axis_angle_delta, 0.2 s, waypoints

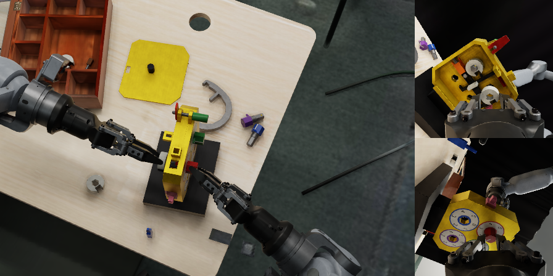R 384 176 134, 24 94 23, -50 -8 86, 19. L 376 243 140, 3 -97 -22, -48 -21 85, 34. Camera 108 33 1015, 35 15 -92, 40 -92 0

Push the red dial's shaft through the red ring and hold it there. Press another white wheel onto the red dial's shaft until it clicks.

right position: 0.0 0.0 0.0; rotation: -0.45 0.67 -0.59 0.1; gripper: 0.0
left position: 0.0 0.0 0.0; rotation: 0.11 -0.94 0.31 0.1; gripper: 0.0
